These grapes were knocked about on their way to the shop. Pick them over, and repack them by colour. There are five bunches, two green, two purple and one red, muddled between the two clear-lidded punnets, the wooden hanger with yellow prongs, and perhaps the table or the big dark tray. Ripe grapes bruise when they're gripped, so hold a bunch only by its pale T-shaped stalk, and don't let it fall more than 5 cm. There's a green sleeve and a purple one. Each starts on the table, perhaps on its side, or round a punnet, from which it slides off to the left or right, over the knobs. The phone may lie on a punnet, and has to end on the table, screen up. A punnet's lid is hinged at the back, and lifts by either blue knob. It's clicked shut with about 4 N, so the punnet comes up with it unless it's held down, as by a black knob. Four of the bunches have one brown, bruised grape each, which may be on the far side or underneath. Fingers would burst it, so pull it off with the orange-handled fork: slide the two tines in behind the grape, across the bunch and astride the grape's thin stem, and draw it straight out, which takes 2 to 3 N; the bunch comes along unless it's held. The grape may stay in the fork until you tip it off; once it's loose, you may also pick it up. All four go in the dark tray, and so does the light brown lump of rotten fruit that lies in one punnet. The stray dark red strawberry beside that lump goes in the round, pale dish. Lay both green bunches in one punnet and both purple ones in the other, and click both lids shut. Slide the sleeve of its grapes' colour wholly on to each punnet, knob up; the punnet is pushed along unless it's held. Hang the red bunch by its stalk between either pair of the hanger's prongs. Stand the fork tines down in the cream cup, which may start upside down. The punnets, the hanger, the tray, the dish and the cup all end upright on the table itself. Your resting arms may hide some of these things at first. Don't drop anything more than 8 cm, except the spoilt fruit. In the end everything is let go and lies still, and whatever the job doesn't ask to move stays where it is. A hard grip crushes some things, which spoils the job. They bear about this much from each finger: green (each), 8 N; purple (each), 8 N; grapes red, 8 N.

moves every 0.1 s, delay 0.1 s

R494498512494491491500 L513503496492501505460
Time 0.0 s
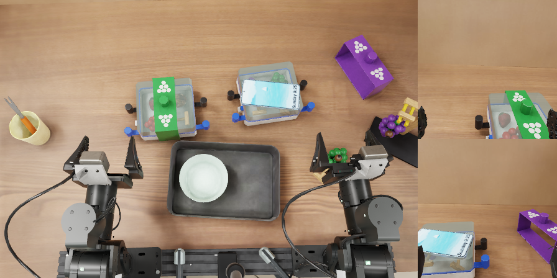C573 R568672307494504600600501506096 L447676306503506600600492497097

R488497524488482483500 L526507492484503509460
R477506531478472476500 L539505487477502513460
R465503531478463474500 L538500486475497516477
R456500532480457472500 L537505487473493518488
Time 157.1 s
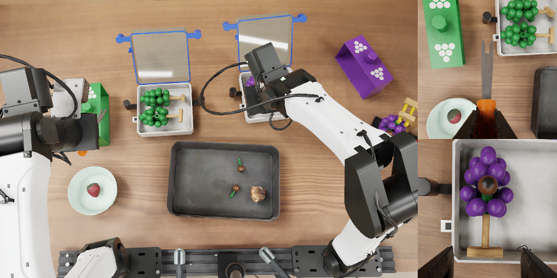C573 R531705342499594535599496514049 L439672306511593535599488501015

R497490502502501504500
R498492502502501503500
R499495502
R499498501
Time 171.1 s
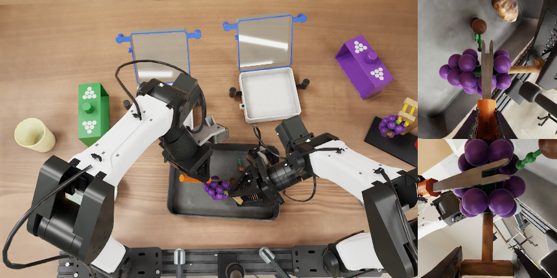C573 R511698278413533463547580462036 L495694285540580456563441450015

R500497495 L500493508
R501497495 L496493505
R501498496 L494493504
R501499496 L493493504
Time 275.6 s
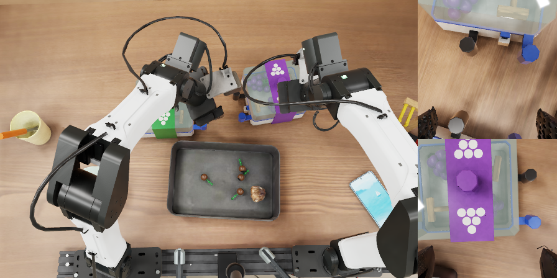C573 R553685331498591542599498510080 L496700332543587524543503410080

R534475425512506500500 L437474450502458497500
R532476427512505499500 L435478449500457498500
R528474433514504501500 L435476452502457498500
R523473437515502503500 L436474455504457498500
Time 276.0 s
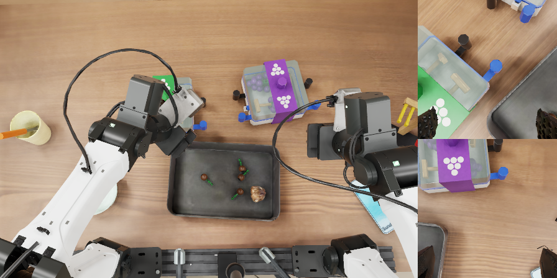C573 R564674305500583555600497504080 L477689312533584543576503435080

R518472449514502503500 L438467459506458496500
R512471460513500503500 L440462462508459496500
R503482480507498502500 L442462463508461496500
R497486494506496502500 L443462463508462496500
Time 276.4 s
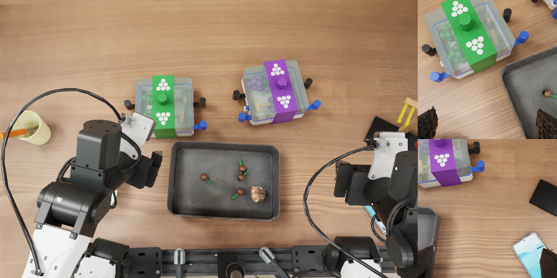C573 R572665289504574567600498497080 L459677295518579559595501469080

R493492501503495502500 L449463471508467497500
R495495500502497502500 L456465477508471498500
R496495500502498501500 L472481488504482499500
R497495500 L486489497503491500500
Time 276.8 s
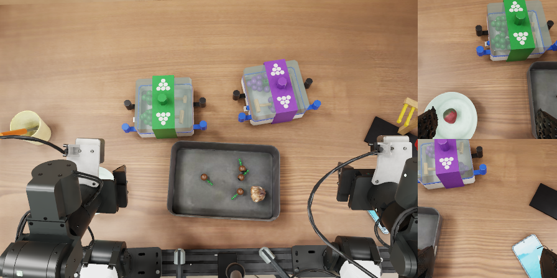C573 R571664289501574568600499500080 L446667285501574568600498501080

R497495500 L494494502501497501500
R498495500 L496495502
R498496500 L497495502
R498497500 L497495502
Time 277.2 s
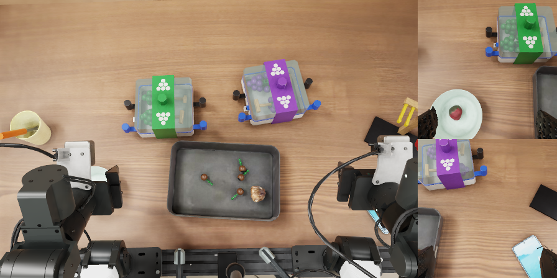C573 R570663289501573568600499500080 L445666285499573568600498503080

L497497502
L498499502
L498501502
L499501501
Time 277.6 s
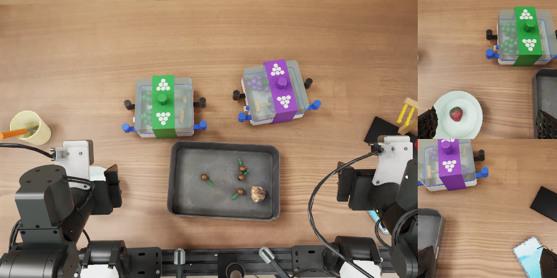C573 R570663289500573569600499501080 L445665285499573568600498503080

hold
hold
hold
hold
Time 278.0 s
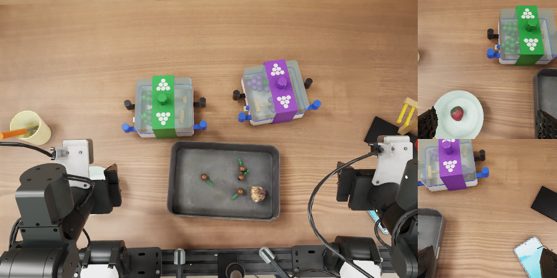C573 R570663289500573569600499500080 L444665285498573568600499504080

hold
hold
hold
hold
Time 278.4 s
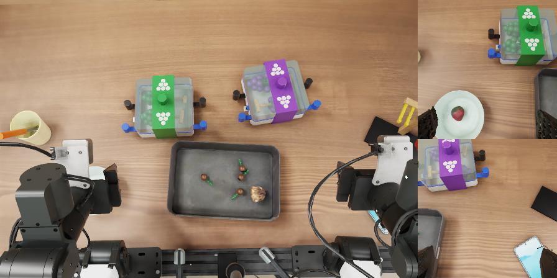C573 R570663289500573569600500500080 L444665285498573568600499504080

hold
hold
hold
hold
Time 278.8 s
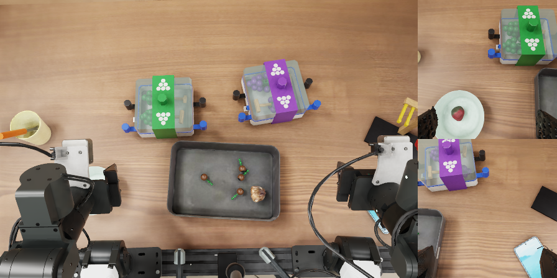C573 R570663289500573569600500500080 L444665285498573568600499504080

hold
hold
hold
hold
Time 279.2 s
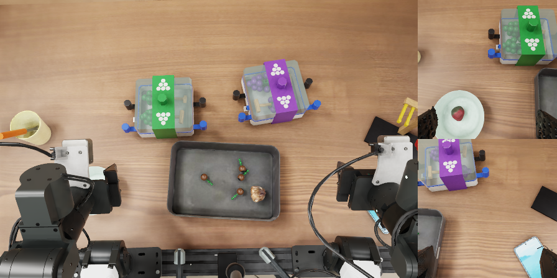C573 R570663289500573569600500500080 L444665285498573568600499504080

done
